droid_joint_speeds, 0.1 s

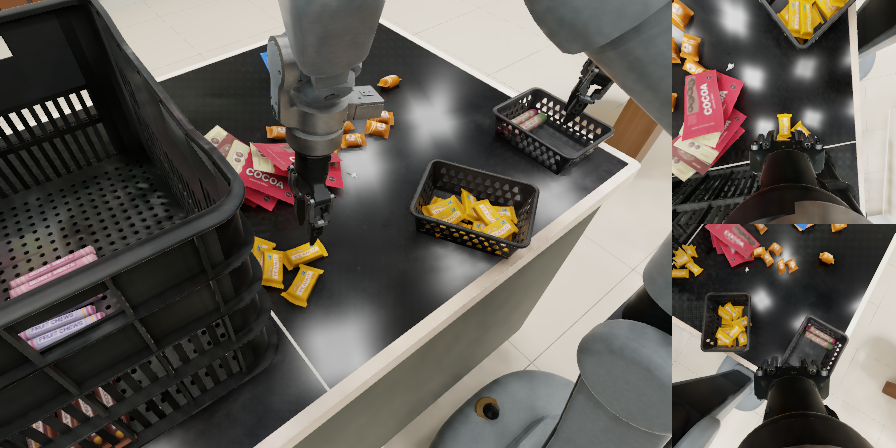R joints 72 38 -122 130 136 -39 31, 344 -204 137, 18 11 -98, 50 -87 -1, 44. L joints -59 -61 136 -100 -51 17 39, 449 296 67, 2 10 -99, -98 20 0, 45. Camera 51 535 626, 52 -39 -76, -60 -80 0

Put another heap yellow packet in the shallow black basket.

[0.00, 0.00, 0.00, 0.00, 0.00, 0.00, 0.00, 0.57, 0.00, 0.00, 0.00, 0.00, 0.00, 0.00, 0.00, 0.55]
